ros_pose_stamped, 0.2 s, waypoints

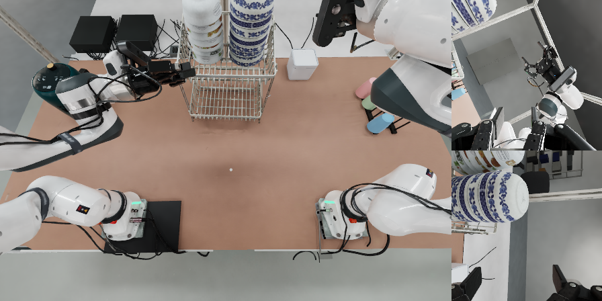R 456 -221 674, 92 18 -33, 33 6 94, 89. L 341 126 549, 8 -98 19, -41 14 90, 39. Camera -55 18 936, 36 1 -93, -1 -100 -2
right_pose: {position: {x: 0.4558, y: -0.2213, z: 0.6740}, orientation: {x: 0.522, y: 0.628, z: 0.447, w: 0.364}}
right_gripper: {position: 0.0889}
left_pose: {position: {x: 0.3414, y: 0.1262, z: 0.5492}, orientation: {x: 0.629, y: -0.106, z: 0.189, w: 0.747}}
left_gripper: {position: 0.0393}

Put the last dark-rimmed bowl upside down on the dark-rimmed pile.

finished: true
